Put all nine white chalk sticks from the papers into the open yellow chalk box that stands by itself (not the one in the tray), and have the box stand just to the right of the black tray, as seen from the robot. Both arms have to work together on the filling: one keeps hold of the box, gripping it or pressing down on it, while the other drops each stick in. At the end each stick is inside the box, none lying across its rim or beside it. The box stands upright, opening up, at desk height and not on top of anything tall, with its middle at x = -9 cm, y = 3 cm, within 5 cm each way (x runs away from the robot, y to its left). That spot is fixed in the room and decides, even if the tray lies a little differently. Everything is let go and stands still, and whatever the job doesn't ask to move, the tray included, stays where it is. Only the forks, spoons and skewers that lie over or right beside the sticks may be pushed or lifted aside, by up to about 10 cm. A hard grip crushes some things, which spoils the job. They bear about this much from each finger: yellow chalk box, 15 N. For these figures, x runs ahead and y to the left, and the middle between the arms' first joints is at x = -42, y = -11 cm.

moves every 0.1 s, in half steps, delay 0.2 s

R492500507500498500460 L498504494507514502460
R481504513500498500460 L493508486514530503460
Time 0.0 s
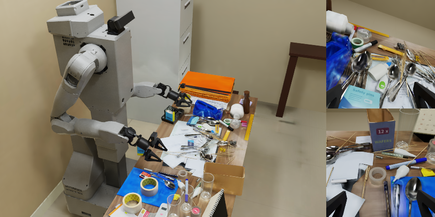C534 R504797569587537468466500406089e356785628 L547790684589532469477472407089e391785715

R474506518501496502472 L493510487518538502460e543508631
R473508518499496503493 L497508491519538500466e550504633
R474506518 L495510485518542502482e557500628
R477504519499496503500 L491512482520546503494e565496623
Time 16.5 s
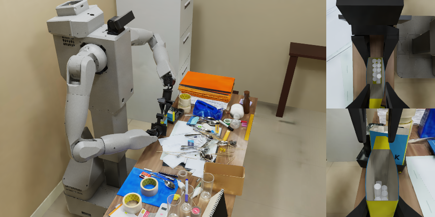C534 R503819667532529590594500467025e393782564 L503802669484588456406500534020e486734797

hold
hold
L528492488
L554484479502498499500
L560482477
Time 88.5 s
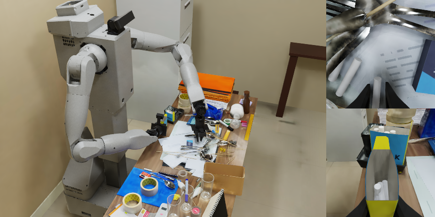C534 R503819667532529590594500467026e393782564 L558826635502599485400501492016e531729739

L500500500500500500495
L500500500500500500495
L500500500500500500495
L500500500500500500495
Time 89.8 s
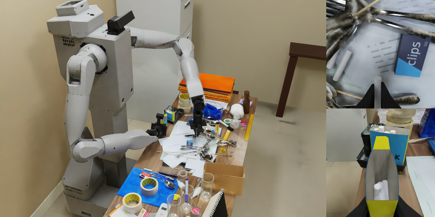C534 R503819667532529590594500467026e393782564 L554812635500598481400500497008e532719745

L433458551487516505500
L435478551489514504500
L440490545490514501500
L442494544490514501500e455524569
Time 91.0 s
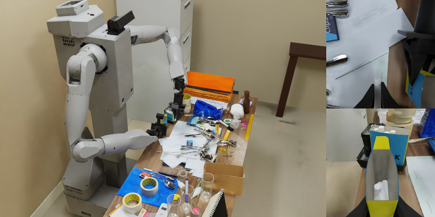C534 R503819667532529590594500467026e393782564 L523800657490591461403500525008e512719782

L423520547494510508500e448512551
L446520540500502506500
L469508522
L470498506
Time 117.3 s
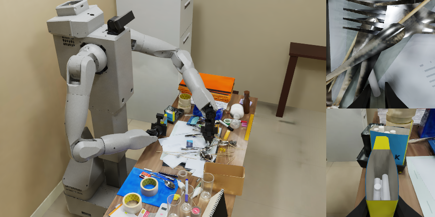C534 R503819667532529590594500467026e393782564 L571826630499600494401500512018e530735727

L502496499
L502496499
L502496499
hold
L502498499502500499495
L502500499502500499495
L501498497500500500495
L499498498500500500495
L500500500500500500495
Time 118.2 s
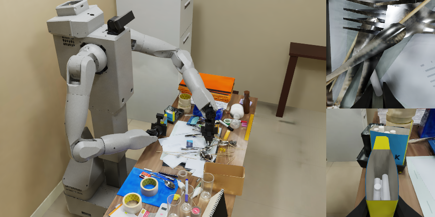C534 R503819667532529590594500467026e393782564 L571826630500600495401501513012e530735727

L500500500500500500495
L500500500500500500495
L500500500500500500495
L500500500500500500495
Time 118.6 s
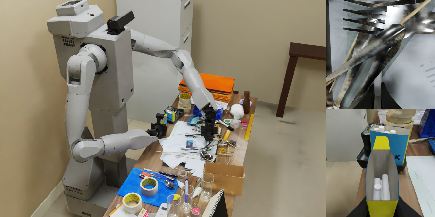C534 R503819667532529590594500467026e393782564 L571826630500600495401501513008e530735727

L500498500500514500508
L499498498500528500500
L504496499500534500500
L505496496499534498500e501500496
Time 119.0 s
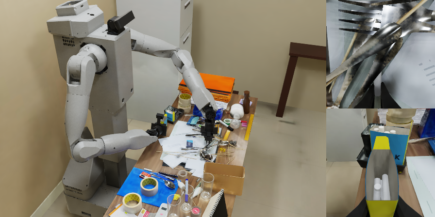C534 R503819667532529590594500467026e393782564 L571826630499600495402500521008e530734726

L505496496499534498500e495512498
L501504496500532500500
L496508501501532502500
L499504498500534500500
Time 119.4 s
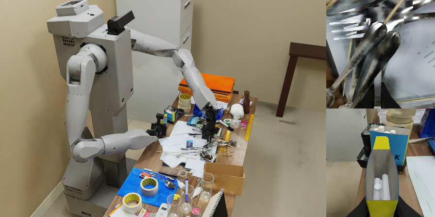C534 R503819667532529590594500467026e393782564 L572825630499600495410501544008e531733725

L497496497500522500500e491522503
L490496495500508500500e484532508
L485508499
L480518509
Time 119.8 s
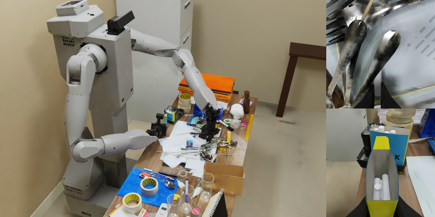C534 R503819667532529590594500467026e393782564 L573823628500600494418503558008e531733725

L489512506
L496502501
hold
hold
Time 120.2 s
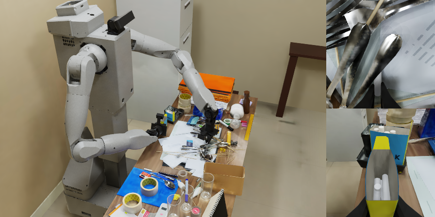C534 R503819667532529590594500467026e393782564 L571825629498600495419501558008e530736725

L487502500
L478502499
L470502498
L468504499e488522513
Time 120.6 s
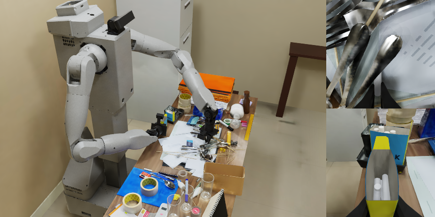C534 R503819667532529590594500467026e393782564 L569825629498600495419501558008e529736726

L472502499e486524514
L478510504
L482508504
L484504502
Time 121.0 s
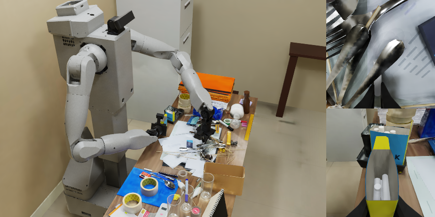C534 R503819667532529590594500467026e393782564 L565824628499600495419502558008e528738727

L483502500
L481502500
L481504500
L483504500e491514505
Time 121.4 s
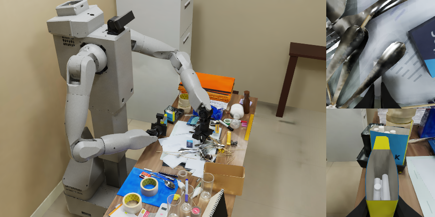C534 R503819667532529590594500467026e393782564 L562824628499600495418502558008e527739729

L490506501e491514503
L488510502
L494504500
L496502499
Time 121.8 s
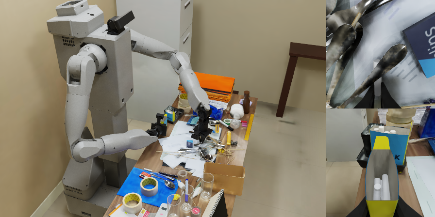C534 R503819667532529590594500467026e393782564 L561825629499600496418502557008e527740730

L496502499
hold
hold
hold
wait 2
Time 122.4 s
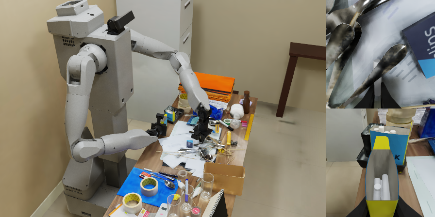C534 R503819667532529590594500467026e393782564 L561825630499600496418501557008e526741730

hold
hold
hold
hold
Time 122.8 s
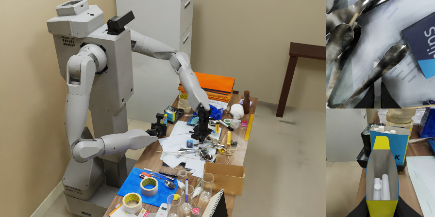C534 R503819667532529590594500467026e393782564 L561825630499600496418501557008e526741730

hold
hold
hold
L499500498500500500514
L499498498500500500506
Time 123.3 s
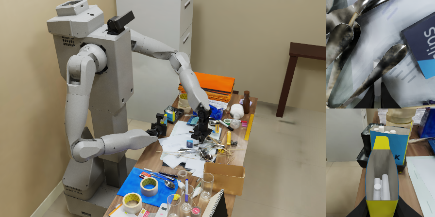C534 R503819667532529590594500467026e393782564 L561825630499600496418501557008e526741730

hold
L509500501
L510500503
L505498502
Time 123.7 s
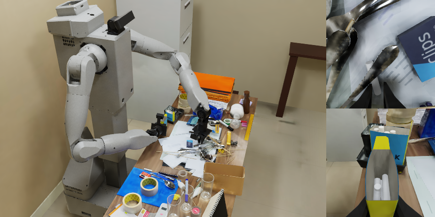C534 R503819667532529590594500467026e393782564 L560825629497600495418500558014e526741730

L504498501
L503500501
hold
L499502496
L495502491
L495500491
L492500490
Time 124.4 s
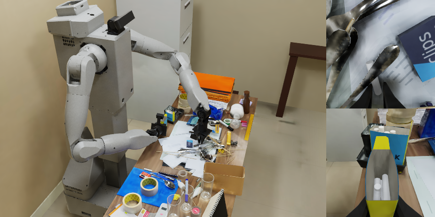C534 R503819667532529590594500467026e393782564 L560825629497600496418500557014e526741730

L492500488
L492500488
L492500490
L494500496
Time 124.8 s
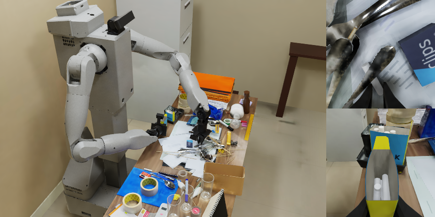C534 R503819667532529590594500467026e393782564 L559825627497600496418500557014e526741729

hold
hold
hold
L501496502500500500506
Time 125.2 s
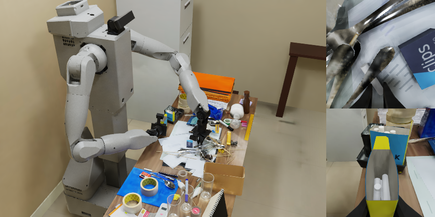C534 R503819667532529590594500467026e393782564 L558825627497600495418500557014e526741728

L501492504500500500506
L505466502500508500500
L506444500500516500500
L518446496497526499500
L527460492497534497500
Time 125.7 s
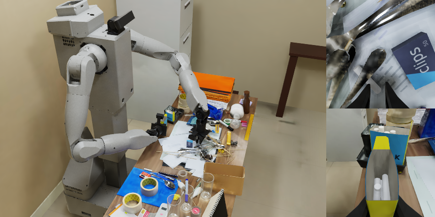C534 R503819667532529590594500467026e393782564 L556823626496600496421499561019e527740728

L524480496499536498500
L518490496500536500500e502496489
L516494496500538500500e500502489
L508496493500538500500
